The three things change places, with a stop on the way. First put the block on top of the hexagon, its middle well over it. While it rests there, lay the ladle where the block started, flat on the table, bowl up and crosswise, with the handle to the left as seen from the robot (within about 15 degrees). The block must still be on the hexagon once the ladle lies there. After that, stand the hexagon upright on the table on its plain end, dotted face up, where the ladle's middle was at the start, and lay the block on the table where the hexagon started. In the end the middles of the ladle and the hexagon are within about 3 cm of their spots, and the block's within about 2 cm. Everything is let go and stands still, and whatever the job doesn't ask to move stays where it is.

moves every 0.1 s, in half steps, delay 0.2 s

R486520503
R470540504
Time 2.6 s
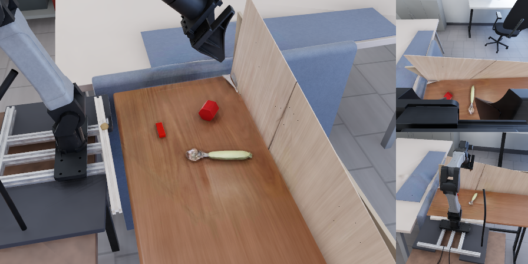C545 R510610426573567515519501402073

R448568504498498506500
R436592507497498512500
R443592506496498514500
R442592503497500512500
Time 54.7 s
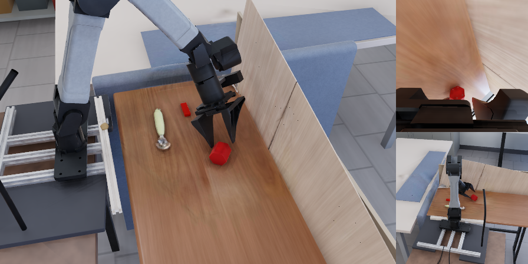C545 R514667410539581456581447474058

R481524488500500509500
R480524487502500510500
R480524487502502510500
R481522489500502509500
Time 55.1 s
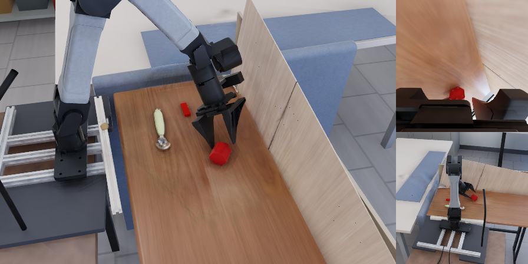C545 R514667410540581457580446474058

R487514494499500506500
R491508496
R496504498
hold
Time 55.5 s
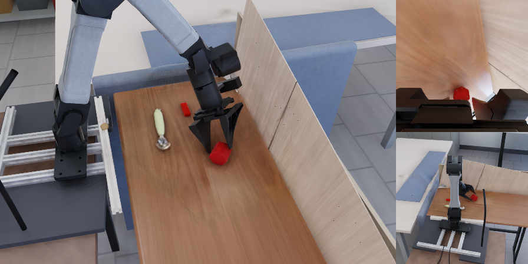C545 R512669409537582457582450474058

hold
hold
R500500500500500500460
R500500500500500500460
R500500500500500500460
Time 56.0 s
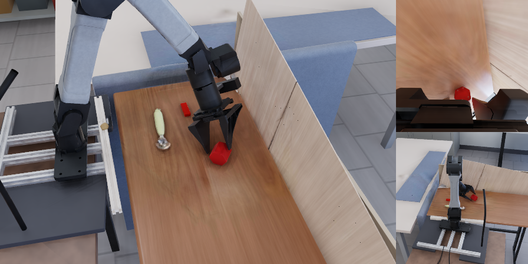C545 R512669409537582456582449474040

R500500500502500501465
R500500500502500501465
R500500500500500500465
R497482501502500494490
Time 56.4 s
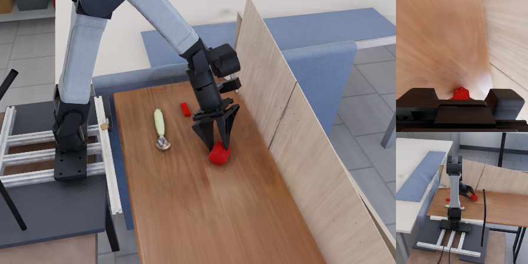C545 R512669409537582457582450474036

R497462501505500489490
R496448500515504485490
R504434502525506478490
R509442504535510474490
R507462505541510472490
R504480506545510472490
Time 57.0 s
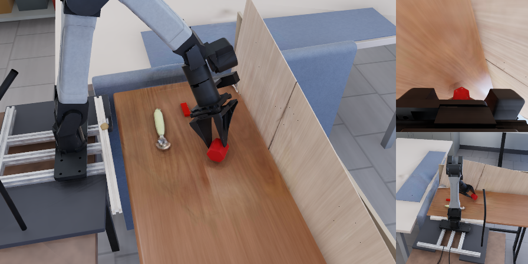C545 R511664408541584463579447468036

R500486509546510474490
R502482510549510473490
R503480512549508471490
R503480512549508471490
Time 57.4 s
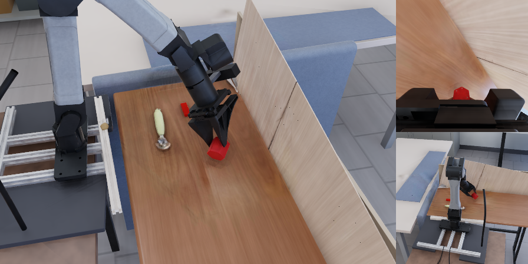C545 R511664407551584481569447450036

R503480514549508473490
R503482514549508473490
R503480514549508473490
R502480516549508473490
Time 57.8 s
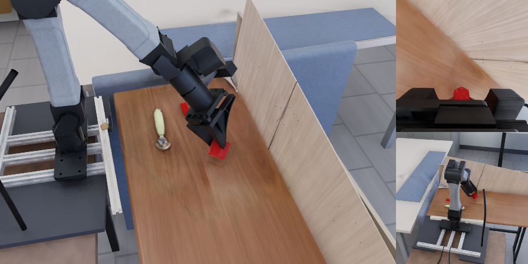C545 R511663407560580495560451437036

R502480516551506474490
R502480516551506474490
R500480515550506476490
R499480517550506476490
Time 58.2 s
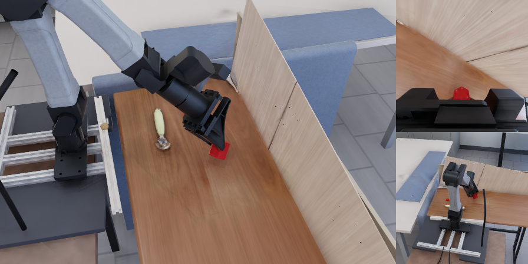C545 R511663406570570510550460423036

R499480517550506476490
R499480517550506476490
R497480516552506477490
R495484515551504478490
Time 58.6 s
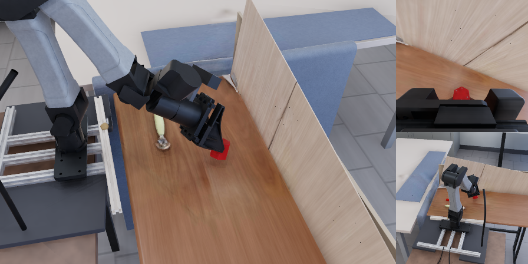C545 R512662406582553522540474412036

R491494516553504484490
R488518519548502490490
R488530519541500496490
R486536518535500500490
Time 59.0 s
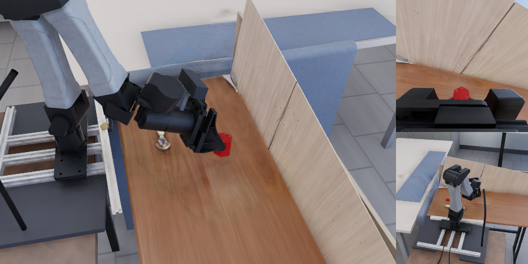C545 R513660406589536528535486407036

R489524515525500502490
R493516510516500503490
R499510506511502500490
R503510503507502499490
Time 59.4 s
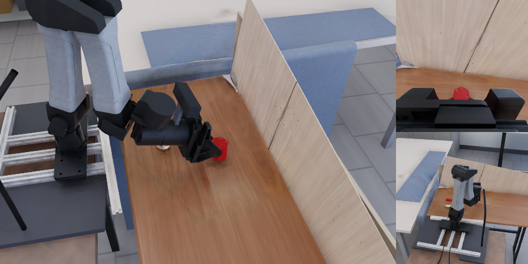C545 R511665408589533533535498406036

R501514503
R502514501
R503508499
hold
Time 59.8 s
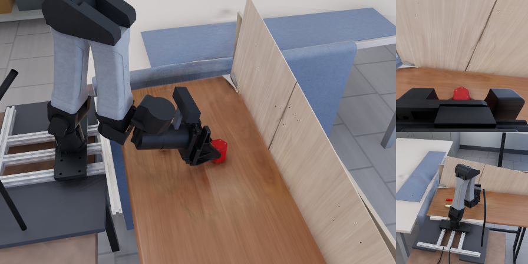C545 R511668408589532533535499406036

hold
hold
hold
R503500499502504501537
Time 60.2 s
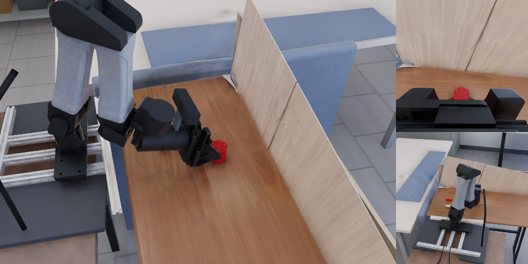C545 R511668408589531533535499406036

R503500499502502501537
R503500499500502500534
R503498499498502499513
R503498497
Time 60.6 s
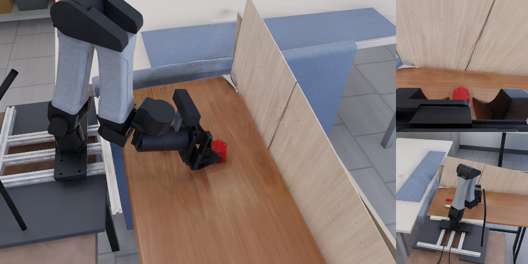C545 R511669409589531534535501406075

R503498497
R503496497
R503496499
R503496499
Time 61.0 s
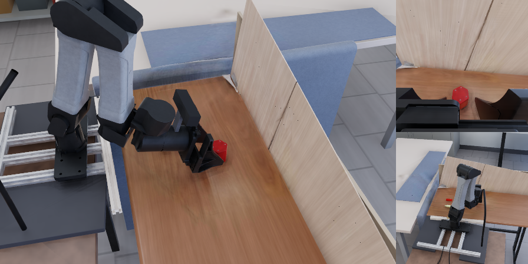C545 R511669408589532532534501406072

R497480497499500493500
R493462497497500488500
R483436499496498489500
R481418498495498491500
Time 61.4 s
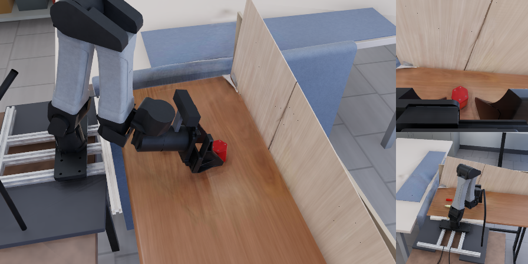C545 R510668408590531532533500406072

R474428524493498497500
R470450550491498505500
R467476560491500511500
R469488561490504513500
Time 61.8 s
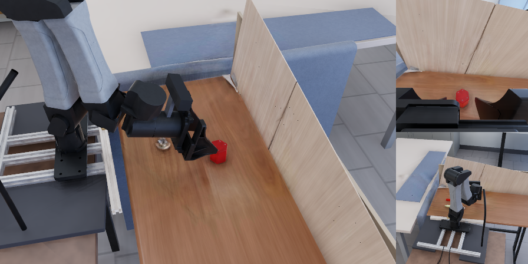C545 R505658412588534532534501406072

R471494557491510516500
R474496554493512517500
R480490552494516515500
R485482555494518515500
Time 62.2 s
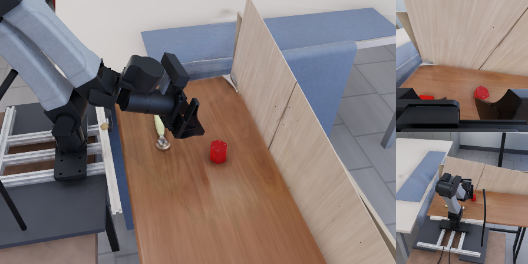C545 R497660425581548534539500408072

R491476557495518511500
R493472556496518509500
R492476553498518510500
R492482549500516511500
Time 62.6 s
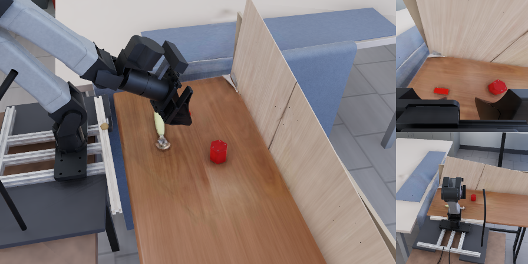C545 R490662436574561529538499407072

R495486541500516509500
R501486529503514503500
R503486528503510503500
R501488527503508503500
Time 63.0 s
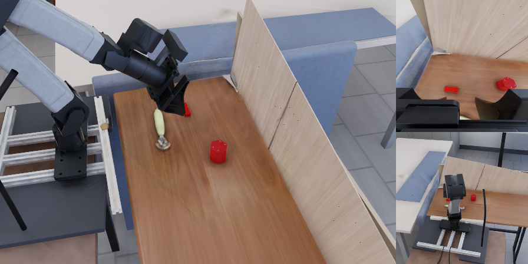C545 R487661443571566524534499406072

R500488530502504505500
R499488528
R501488527504504502500
R500488526503504503500
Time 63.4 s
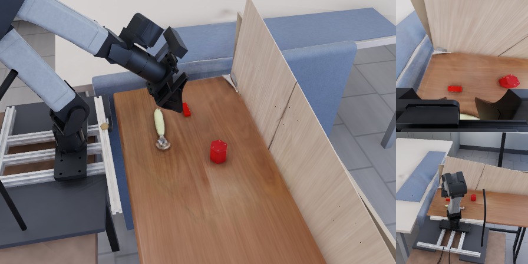C545 R486661446569569522531499405072

R500488526
R501488527503502503500
R504488521
R505488518
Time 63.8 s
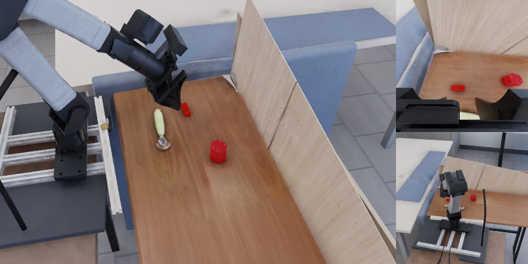C545 R484662448567571521530499405072

R505488513
R505488513
R505488513
R505488513
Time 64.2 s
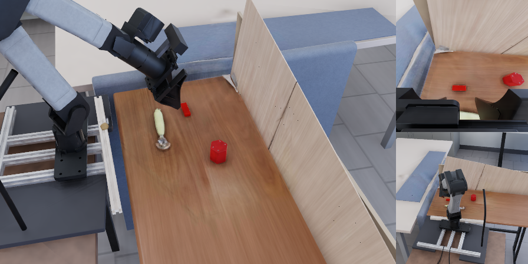C545 R484662448567572520529499404072

R506490511
R502496505
hold
hold
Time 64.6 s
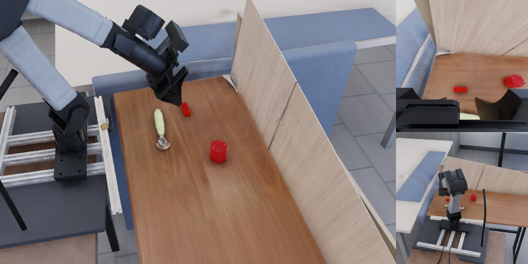C545 R485660450567571521530500404072

hold
R513520506
R523536508
R525542507
R518538499
R513534495
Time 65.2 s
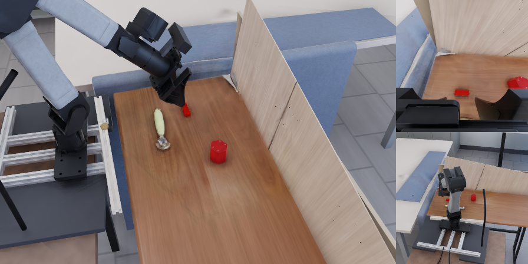C545 R488664452568570521529501404072

R507532494
R503532493
R500530491
R498532488497496503500
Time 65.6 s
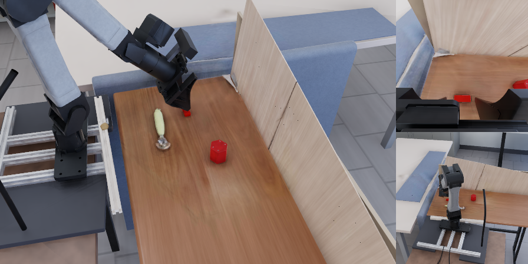C545 R491667453569570521528501404072

R497532488497496503500
R495534487496496505500
R492532483496496505500
R490526483496496505500
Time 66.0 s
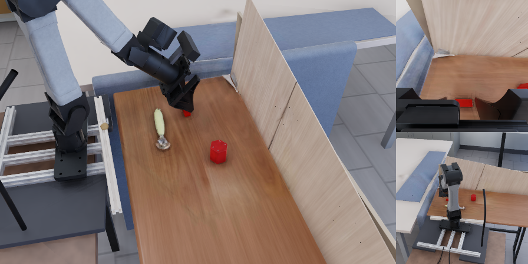C545 R493670454569569521529501404072

R488520482496496505500
R486518483496496505500
R486518483496498505500
R486518483496498505500
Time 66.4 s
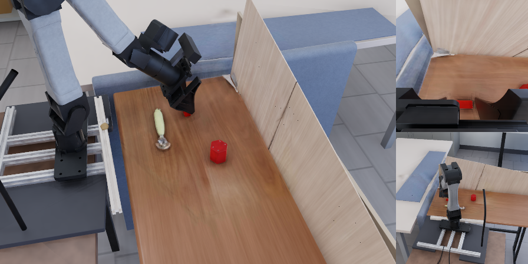C545 R493671454569569521529501404072

R488514486
R495508491
R499504497
hold
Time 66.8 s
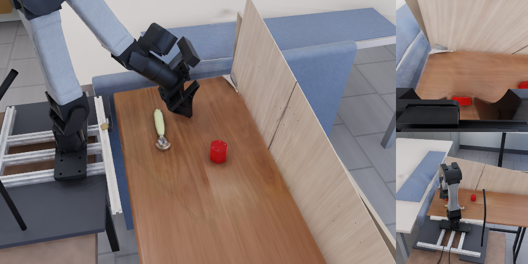C545 R492673452567571521529500404072

hold
hold
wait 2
R500500500500500500460
R500500500500500500460
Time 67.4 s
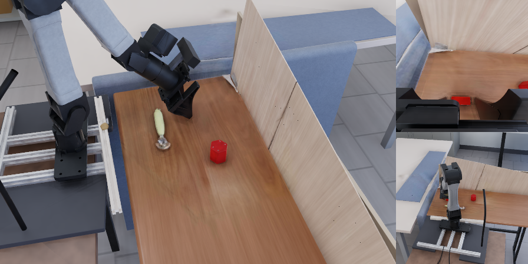C545 R492673452567571521530500405072

R500500500500500500460
R500500500500500500460
R500500500500500500460
R500500500500500500460
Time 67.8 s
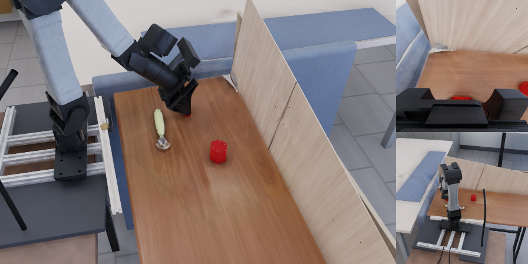C545 R492673452567571521530500405044

R498480499504500495490
R498460499508500491490
R525446493506500492490
R557440490504500495490
R569444491
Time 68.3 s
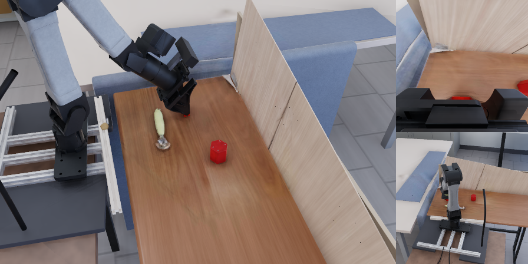C545 R491671451568570522530501405044

R577456503503496493490
R567482505502492496490
R555502500498494499490
R549502502498494499490
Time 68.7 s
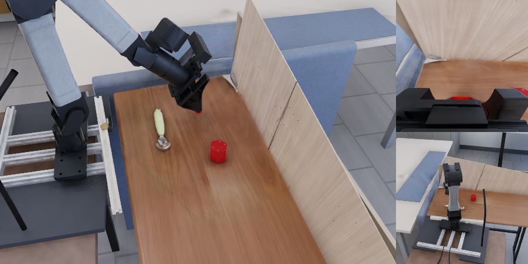C545 R501667447568570520527500404044

R547490507502494496490
R538490512503496493490
R528492512503496493490
R517498512
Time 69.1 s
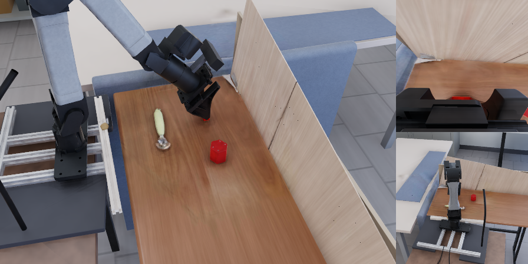C545 R505670445567572519529499404044

R514502508
R510506507
R507510503
R504508502
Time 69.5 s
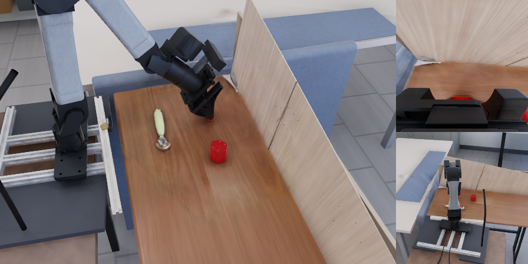C545 R507672447568570521530500405044

R500506500
hold
hold
hold
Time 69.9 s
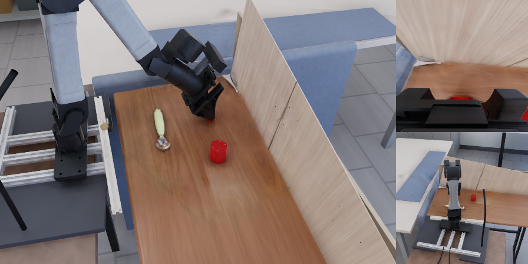C545 R507673447568570521530500405044

R500500500499500502529
R500500500499500502529
R500500500500500500527
R500500500500500500507
